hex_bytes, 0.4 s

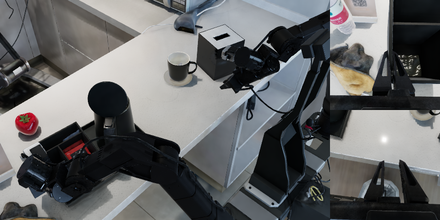R 190 770 880, -56 74 37, 57 2 82, 25. L -332 827 576, -54 58 62, 76 1 65, 5. Camera 972, 0 71 70, 100 0 0

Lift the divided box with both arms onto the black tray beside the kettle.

800800800800800800BD37D3940A877EF7F8804FFF
